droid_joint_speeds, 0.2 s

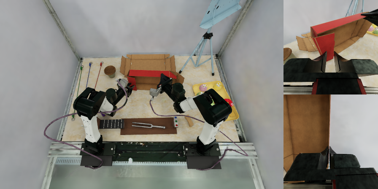R joints 29 102 35 65 -7 -91, 426 -88 171, 81 58 -4, 4 2 100, 3. L joints -20 112 29 82 18 2, 403 111 104, 79 -61 -1, -61 -79 -3, 26. Camera -162 0 960, 50 4 -87, 1 -100 -4

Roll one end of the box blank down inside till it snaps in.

[-0.02, 0.04, 0.05, -0.02, -0.02, 0.00, 1.00, 0.05, -0.15, 0.06, -0.32, 0.02, -0.01, 0.40]
